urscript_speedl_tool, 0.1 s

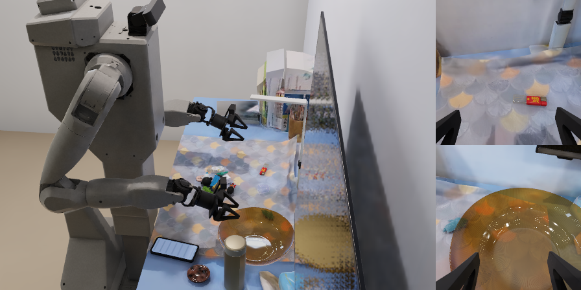R 63 1164 1292, 92 40 -3, 1 -9 -100, 65. L 109 1149 1774, 91 37 -19, -22 5 -97, 89. Camera 1304, 0 56 83, 100 0 0

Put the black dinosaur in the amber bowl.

speedl(in_tool([0.005, -0.014, -0.016, 0.27, -0.09, -0.46]), a=5) # right
rq_move(66) # right
speedl(in_tool([0.007, -0.018, -0.024, -0.27, -0.06, 0.48]), a=5) # left
rq_move(2) # left
